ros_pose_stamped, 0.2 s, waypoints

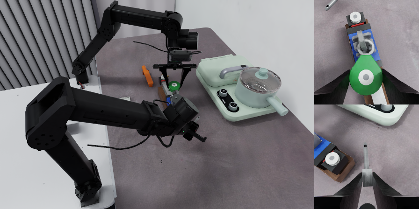R 370 -194 96, 60 40 -70, 54 -84 -1, 16. L 381 5 123, -13 -48 -87, -96 27 0, 50. Camera 136 -619 687, 19 68 -71, 96 -27 -1
right_pose: {position: {x: 0.3703, y: -0.1942, z: 0.0960}, orientation: {x: -0.884, y: -0.257, z: -0.373, w: 0.115}}
right_gripper: {position: 0.0157}
left_pose: {position: {x: 0.3806, y: 0.0054, z: 0.1230}, orientation: {x: 0.585, y: -0.770, z: 0.155, w: 0.204}}
left_gripper: {position: 0.0496}

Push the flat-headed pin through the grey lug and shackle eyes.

right_pose: {position: {x: 0.3661, y: -0.1784, z: 0.1071}, orientation: {x: -0.815, y: -0.426, z: -0.346, w: 0.184}}
right_gripper: {position: 0.0000}
left_pose: {position: {x: 0.3808, y: 0.0055, z: 0.1229}, orientation: {x: 0.585, y: -0.770, z: 0.154, w: 0.204}}
left_gripper: {position: 0.0382}
